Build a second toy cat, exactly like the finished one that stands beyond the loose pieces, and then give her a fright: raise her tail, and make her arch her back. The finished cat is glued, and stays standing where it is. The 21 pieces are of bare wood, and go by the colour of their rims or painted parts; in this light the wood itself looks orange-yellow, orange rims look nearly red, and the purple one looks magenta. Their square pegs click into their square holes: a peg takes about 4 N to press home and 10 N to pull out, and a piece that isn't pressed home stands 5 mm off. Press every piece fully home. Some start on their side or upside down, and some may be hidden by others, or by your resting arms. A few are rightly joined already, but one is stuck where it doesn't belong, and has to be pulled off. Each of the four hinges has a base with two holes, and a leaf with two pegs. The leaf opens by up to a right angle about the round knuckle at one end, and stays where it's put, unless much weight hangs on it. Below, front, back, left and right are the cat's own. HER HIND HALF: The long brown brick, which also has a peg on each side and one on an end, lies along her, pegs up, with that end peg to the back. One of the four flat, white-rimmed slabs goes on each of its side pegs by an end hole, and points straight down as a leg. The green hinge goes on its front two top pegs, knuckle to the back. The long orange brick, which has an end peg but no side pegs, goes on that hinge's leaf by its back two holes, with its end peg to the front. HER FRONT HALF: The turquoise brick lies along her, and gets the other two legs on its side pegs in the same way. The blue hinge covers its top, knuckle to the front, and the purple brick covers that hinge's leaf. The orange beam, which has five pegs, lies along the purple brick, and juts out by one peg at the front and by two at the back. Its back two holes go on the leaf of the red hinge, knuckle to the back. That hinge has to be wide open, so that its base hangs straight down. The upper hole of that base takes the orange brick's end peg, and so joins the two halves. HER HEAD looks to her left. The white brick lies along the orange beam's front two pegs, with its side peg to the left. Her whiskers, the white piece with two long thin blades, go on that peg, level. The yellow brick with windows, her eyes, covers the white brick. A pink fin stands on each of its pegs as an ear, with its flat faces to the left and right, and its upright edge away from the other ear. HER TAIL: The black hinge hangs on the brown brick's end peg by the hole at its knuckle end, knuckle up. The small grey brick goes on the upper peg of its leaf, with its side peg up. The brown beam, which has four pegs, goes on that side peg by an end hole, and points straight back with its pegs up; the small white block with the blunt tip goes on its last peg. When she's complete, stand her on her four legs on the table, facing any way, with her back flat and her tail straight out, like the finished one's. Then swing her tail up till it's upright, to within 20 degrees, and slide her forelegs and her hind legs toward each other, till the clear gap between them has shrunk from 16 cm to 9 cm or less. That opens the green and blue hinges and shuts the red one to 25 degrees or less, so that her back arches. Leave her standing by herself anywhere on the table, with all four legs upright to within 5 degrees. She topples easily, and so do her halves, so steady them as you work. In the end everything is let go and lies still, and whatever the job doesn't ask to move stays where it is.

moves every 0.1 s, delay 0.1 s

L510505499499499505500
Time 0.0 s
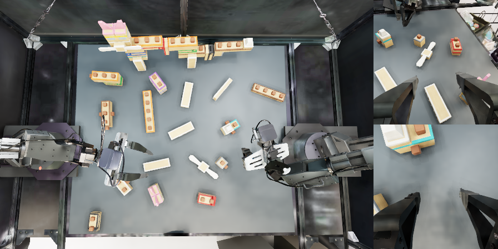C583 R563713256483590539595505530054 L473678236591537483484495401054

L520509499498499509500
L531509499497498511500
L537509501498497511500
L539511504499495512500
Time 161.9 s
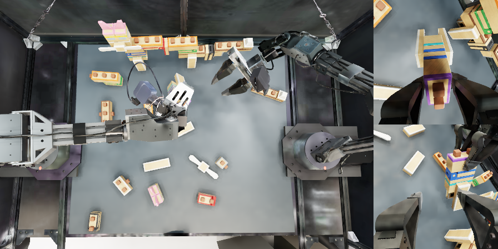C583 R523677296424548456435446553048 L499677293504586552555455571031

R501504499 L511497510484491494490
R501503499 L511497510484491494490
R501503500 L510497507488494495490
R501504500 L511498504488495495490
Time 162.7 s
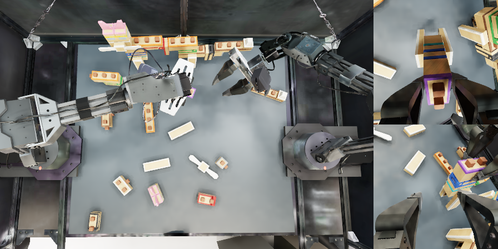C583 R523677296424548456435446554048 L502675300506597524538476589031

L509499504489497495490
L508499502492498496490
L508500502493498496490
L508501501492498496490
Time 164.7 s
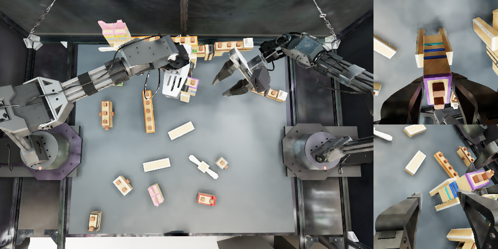C583 R523678296424548456435447554048 L505678306517598496529499596031

L503504498
L503503498
L503502498
L502502499
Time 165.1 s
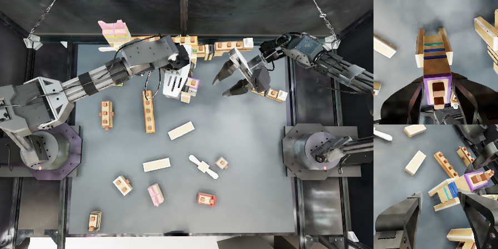C583 R523678296424548456435447554048 L505679305518598495528500596031

hold
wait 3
L501501501
L500503500
L500505500
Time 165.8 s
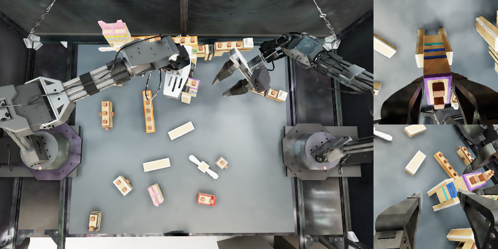C583 R523678296424548456435447554048 L505679305518598494528500596031

L499506500
L499507499
L499507499
L498506499
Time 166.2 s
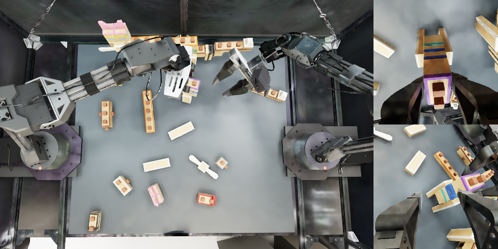C583 R523678296424548456435447554048 L506680306519598495528500596031

L498505499
L498505499
L498504499
L498503499
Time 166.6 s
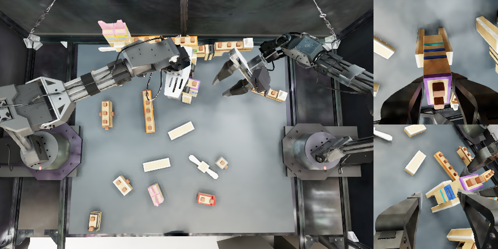C583 R523678296424548456435447554048 L506681306519598495528500596031

L498503499
L498502499
hold
hold
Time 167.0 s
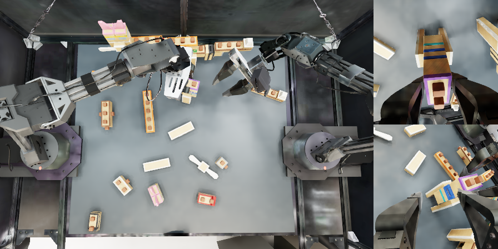C583 R523678296424548456435447554048 L506682305518598495528500596031

hold
L499501500500500500519
L500500500500500500519
L500501499500501500516
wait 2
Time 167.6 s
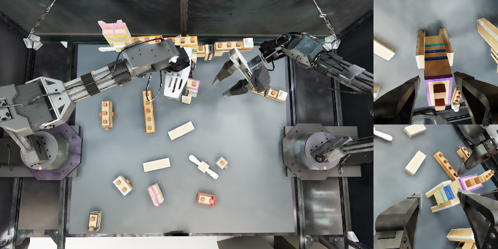C583 R523678296424548456435447554048 L505682305518598494528500596048

hold
hold
L499490500
L497480500
L495467501
